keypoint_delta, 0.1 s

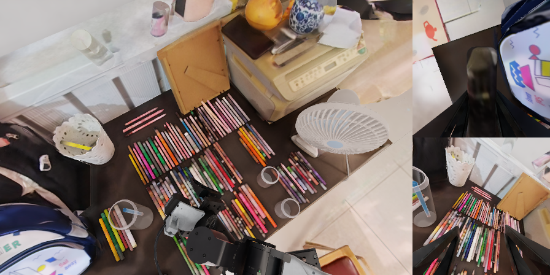R -53 565 81, -53 44 72, 57 -44 69, 70. L -413 640 -245, -30 95 -13, -28 4 96, 40. Camera 793, 0 93 38, 100 0 0

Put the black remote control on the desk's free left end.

R500500500497503497502499503 L492523484501498490495499511
